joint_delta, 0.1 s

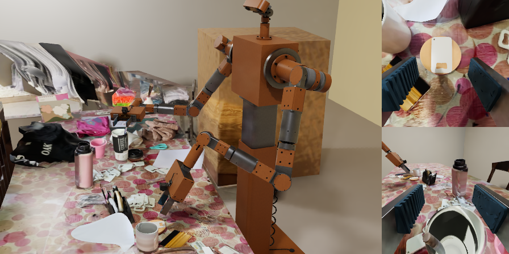R joints 121 -73 -70 -57 87 86 -87, 581 -315 193, 50 86 -11, 87 -50 -1, 58. L joints -107 -73 123 -110 -11 87 -29, 564 338 91, 50 -7 -86, -14 -99 0, 57. Camera 945 1677 904, -32 -88 -34, -94 34 0

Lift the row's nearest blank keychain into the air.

R504509483436483514548501 L499499499504500503497501
